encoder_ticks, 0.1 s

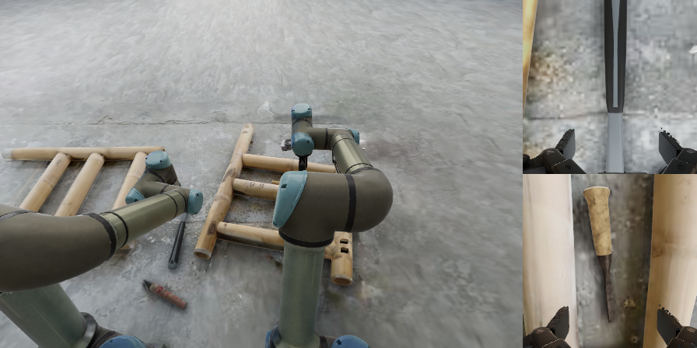R joints 84 -57 78 -110 -98 97, 697 -249 112, -3 -14 -99, 98 -20 0, 88. L joints 75 -76 116 -130 -91 -13, 518 276 56, 0 0 -100, 1 100 0, 88. Camera -55 -69 935, 67 1 -75, 0 -100 -1
3003,1400,2935,795,929,3147,88,2906,1182,3368,565,1018,1896,88

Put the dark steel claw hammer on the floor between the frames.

3003,1400,2935,795,929,3147,88,2906,1164,3358,590,1019,1896,87
